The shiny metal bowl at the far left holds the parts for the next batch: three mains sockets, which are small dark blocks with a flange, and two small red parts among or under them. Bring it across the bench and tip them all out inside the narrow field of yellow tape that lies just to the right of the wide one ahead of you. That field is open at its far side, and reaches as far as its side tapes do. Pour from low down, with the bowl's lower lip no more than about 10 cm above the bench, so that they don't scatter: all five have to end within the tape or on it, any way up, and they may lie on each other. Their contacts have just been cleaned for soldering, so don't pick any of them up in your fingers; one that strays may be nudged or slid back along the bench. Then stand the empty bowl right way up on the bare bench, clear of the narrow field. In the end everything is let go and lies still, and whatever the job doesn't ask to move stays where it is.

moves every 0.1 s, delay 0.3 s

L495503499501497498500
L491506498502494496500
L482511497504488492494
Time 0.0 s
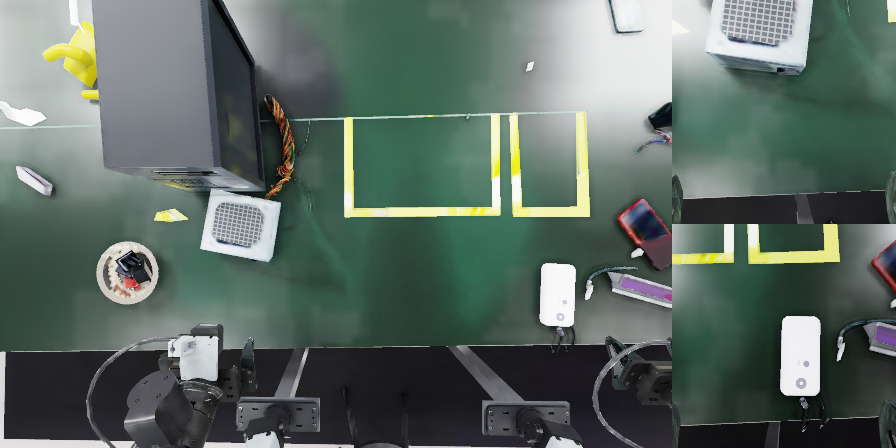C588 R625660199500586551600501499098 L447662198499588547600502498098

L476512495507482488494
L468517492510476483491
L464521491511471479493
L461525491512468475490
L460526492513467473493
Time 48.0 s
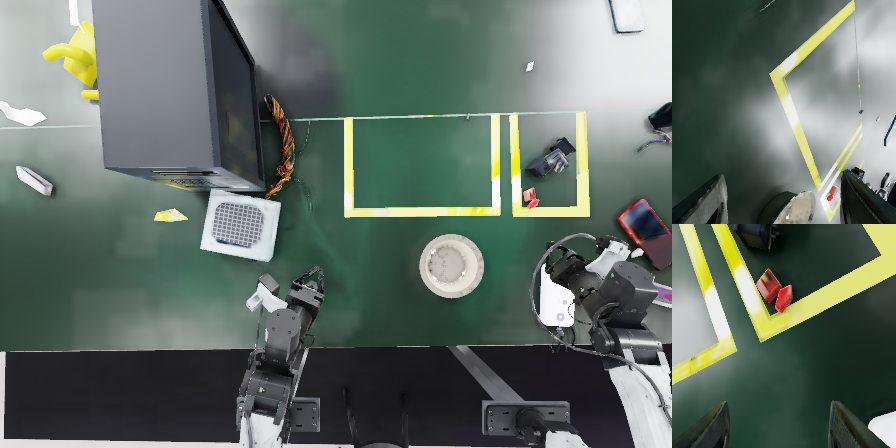C588 R619707236499579561588531463049 L485699222529569566528428563055

hold
hold
hold
hold
hold
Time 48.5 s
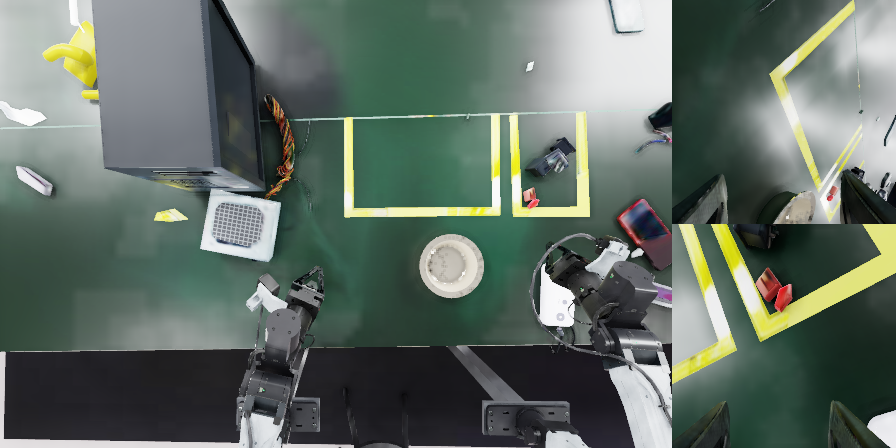C588 R619707236499579561588531463049 L485699222529569566528428563055

hold
hold
hold
hold
hold
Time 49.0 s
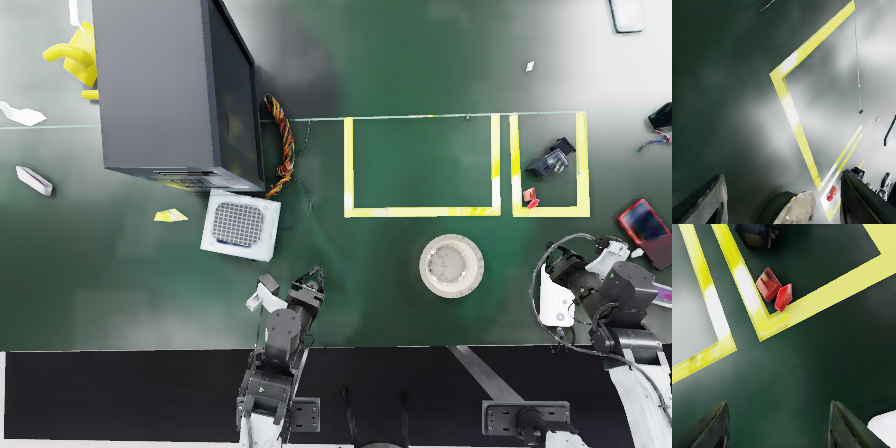C588 R619707236499579561588531463049 L485699222529569566528428563055

done
